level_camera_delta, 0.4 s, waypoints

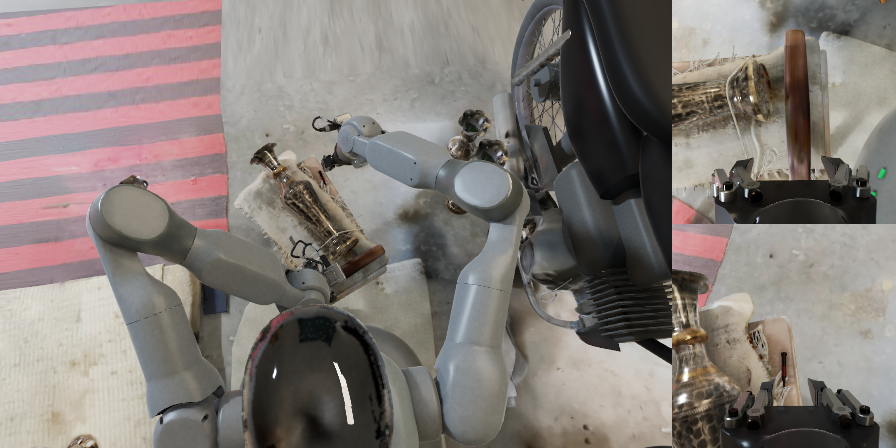R -25 1158 596, -25 94 23, 90 13 42, 37. L -47 1146 263, 7 94 33, 51 25 -82, 76. Camera 1530, -1 94 34, 100 1 0

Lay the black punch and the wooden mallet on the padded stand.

R496497500500500501501 L500500499500500500500
